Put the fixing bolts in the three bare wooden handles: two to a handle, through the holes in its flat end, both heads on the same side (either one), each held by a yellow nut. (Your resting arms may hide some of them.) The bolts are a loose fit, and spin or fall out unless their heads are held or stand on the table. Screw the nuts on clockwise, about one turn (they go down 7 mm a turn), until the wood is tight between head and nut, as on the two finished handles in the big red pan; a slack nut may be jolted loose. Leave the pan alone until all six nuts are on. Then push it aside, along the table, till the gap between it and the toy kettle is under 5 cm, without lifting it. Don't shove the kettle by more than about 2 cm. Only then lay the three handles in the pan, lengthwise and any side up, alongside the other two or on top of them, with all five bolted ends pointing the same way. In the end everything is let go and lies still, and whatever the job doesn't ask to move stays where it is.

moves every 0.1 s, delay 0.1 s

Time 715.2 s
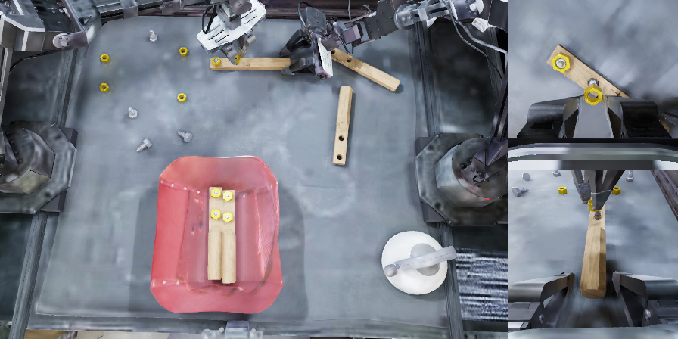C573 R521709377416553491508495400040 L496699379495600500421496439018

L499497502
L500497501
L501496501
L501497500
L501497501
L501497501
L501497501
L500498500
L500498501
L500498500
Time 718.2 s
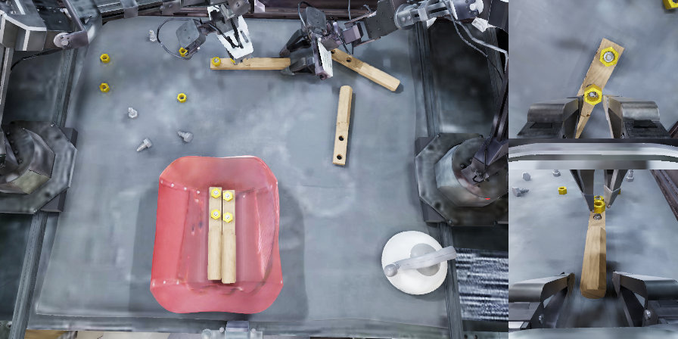C573 R521709377416553491508495400040 L492701379499600494541495409018

L500510497
L499510497
L500509497
L500506498
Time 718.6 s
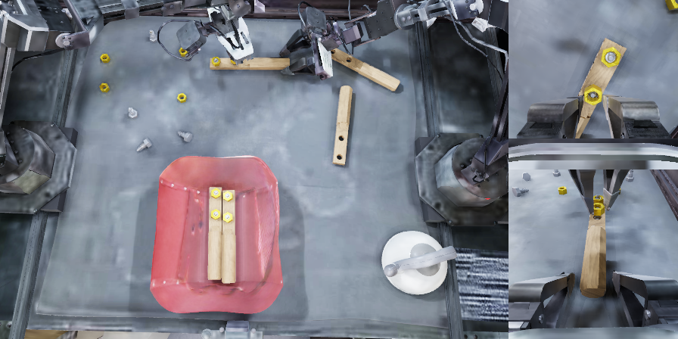C573 R521709377416553491508495400040 L492702379498600493542494409018

L500505498
L500505498
L500504498
L500504498
L500504498
L500504498
L500504498
L500505498
L500504497
L500504498
L500504498
L500504498
L500504498500512501490
L500504498500523501490
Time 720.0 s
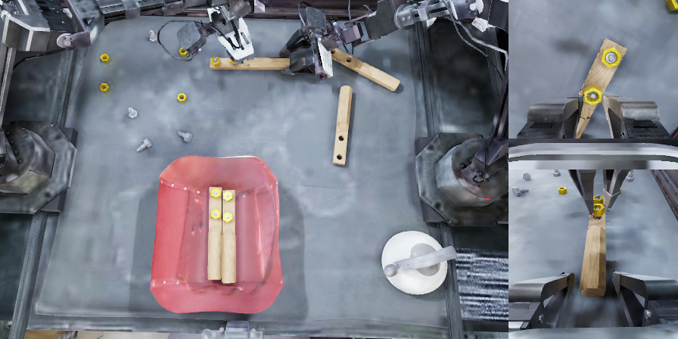C573 R521709377416553491508495400040 L492702379498600493541494409018

L500505497500541501490
L499505497500554501490
L499505497499561501490
L498505497500562501490
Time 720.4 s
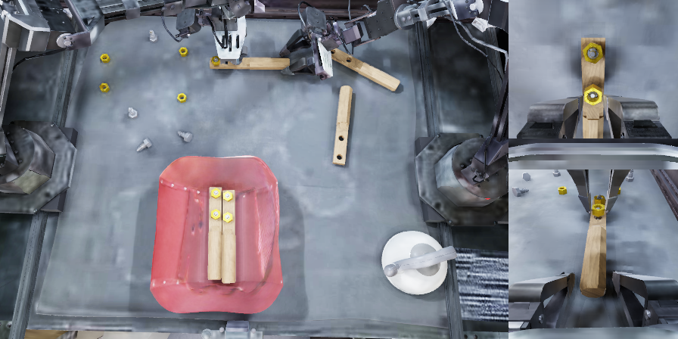C573 R521709377416553491508495400040 L493702380495600496488495401018

L498506497500562501490
L498505497500562501490
L498505498500561501490
L497506498500561501490
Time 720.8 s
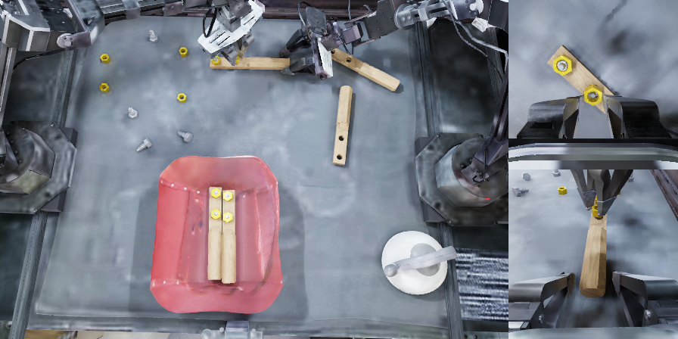C573 R521709377416553491508495400040 L495702380494600501421495439018

L498506499501562500490
L498506499501562500490
L498506499501562500490
L498505499500561501490
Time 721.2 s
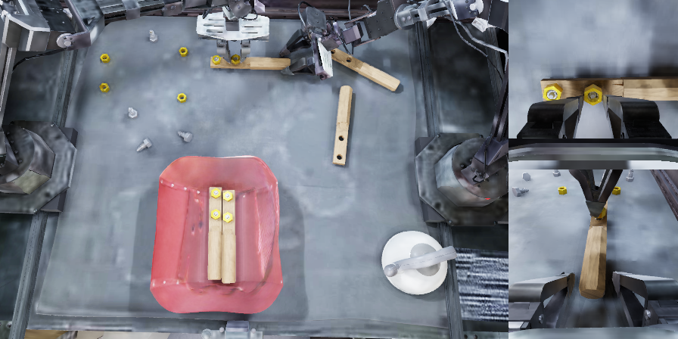C573 R521709377416553491508495400040 L497703379497600506401496514018

L498506499500561501490
L498507498500562501490
L499506498500562501490
L499507498500562501490
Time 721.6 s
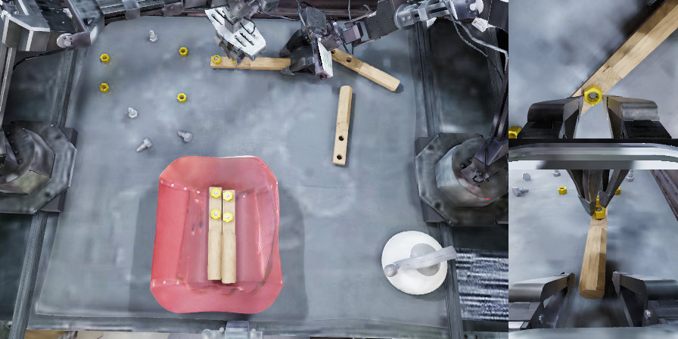C573 R521709377416553491508495400040 L497703377503600508441495581018

L498507498499561501490
L498508498499561501490
L498508498499561501490
L498508497499562501490
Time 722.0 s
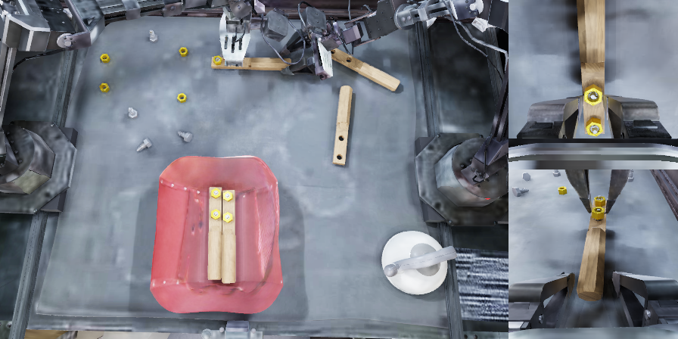C573 R521709377416553491508495400040 L496703376508600505516494598018

L498509497499562501490
L498508497499561501490
L498508496499561501490
L497508496499561502490
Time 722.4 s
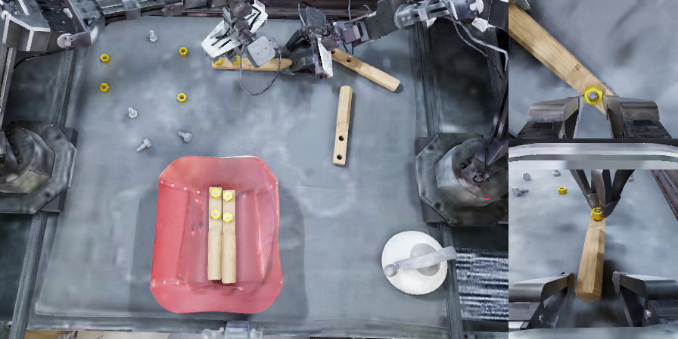C573 R521709377416553491508495400040 L495703376510600499582492557018

L497508496499561502490
L497509495499561502490
L497509495499562502490
L497509495499562503490
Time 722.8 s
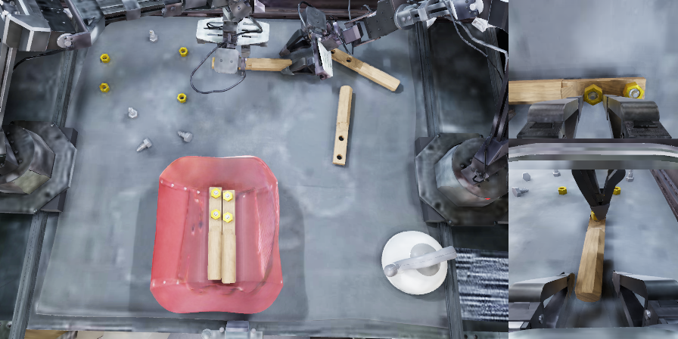C573 R521709377416553491508495400040 L493703377507600494598492481018

L496509495499550503490
L495508496499538503490
L495509495499521503490
L495508496499509503490
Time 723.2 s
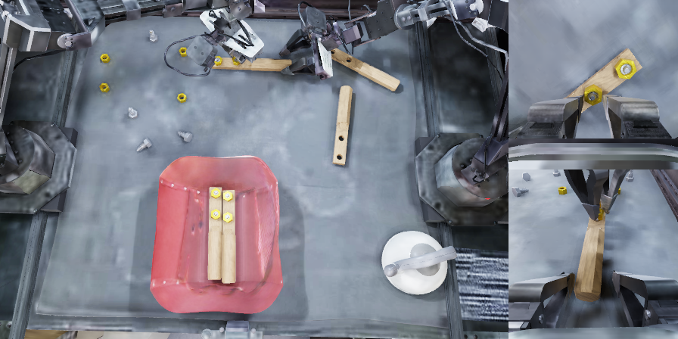C573 R521709377416553491508495400040 L493704378503600493571493430018

L496508496498503502490
L495508496498501502490
L494509496499501502490
L495508497
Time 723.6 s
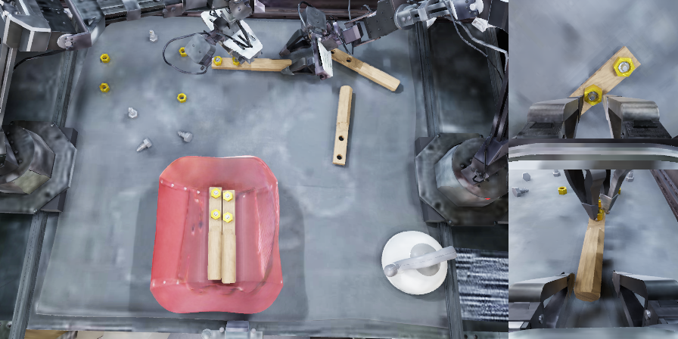C573 R521709377416553491508495400040 L493704378502600493568494427018

L495508497499501502490
L495508497498501503490
L495508497498501503490
L494508496498501503490
L494509496
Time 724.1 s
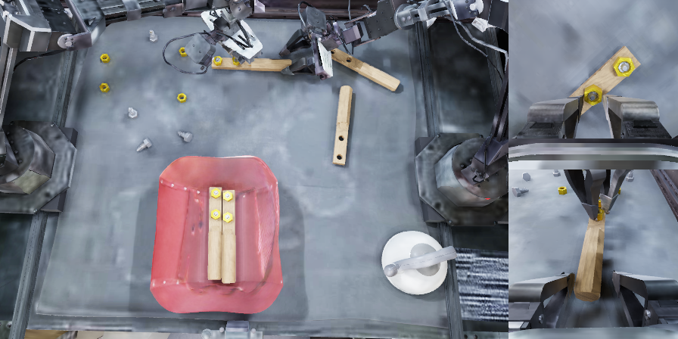C573 R521709377416553491508495400040 L493704378502600493568494427018

L494509496
L495508497
L495508497
L495506497499500502490
L496503497499499502490
L498500498
L498498498498498502490
L499498499
L500498499
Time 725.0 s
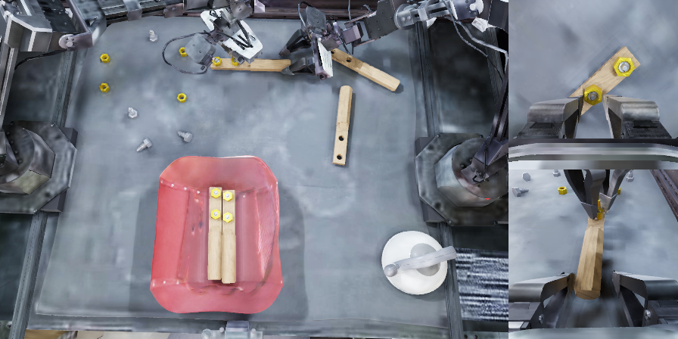C573 R521709377416553491508495400040 L492703378500600492569494428018

hold
L501498500
L501498500500500500516
L501498500500500500516
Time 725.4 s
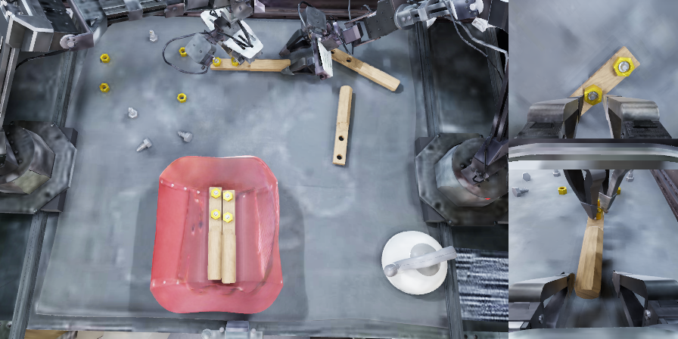C573 R521709377416553491508495400040 L492703377500600492570494428019

L500498500500500500513
L502497501
L502497501
L501497501
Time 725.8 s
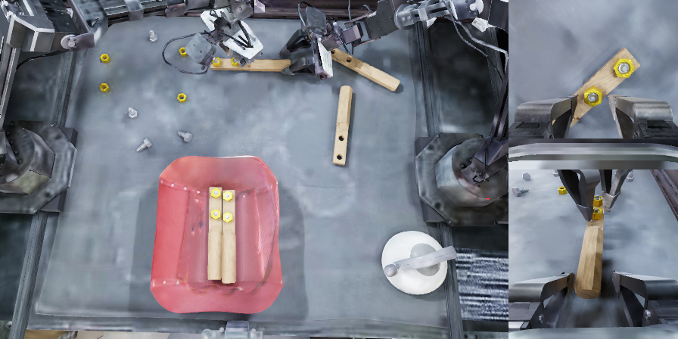C573 R521709377416553491508495400040 L492704377499600491570494428032

hold
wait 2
L500499500501488500500
L499500500500477500500
L500499499500460500500
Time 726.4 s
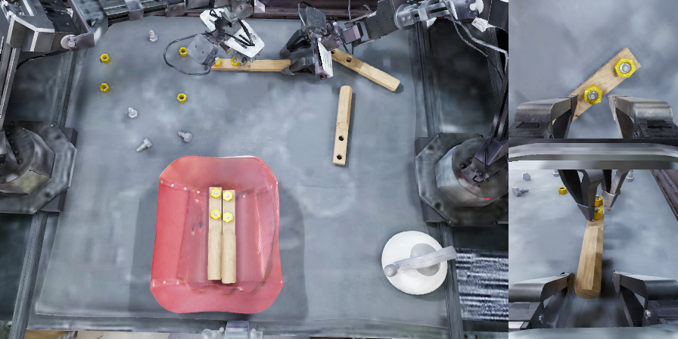C573 R521709377416553491508495400040 L492703377500600492579495439032

L500499499500447500500
L500499499500440499500
L501499498500440499500
L501498499500440499500
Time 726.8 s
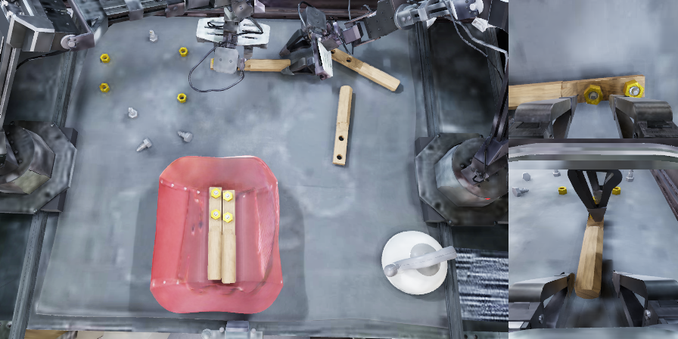C573 R521709377416553491508495400040 L493703376505600494600495498032

L500499498500439500500
L501498499500439499500
L501498499500440499500
L501498499501440499500
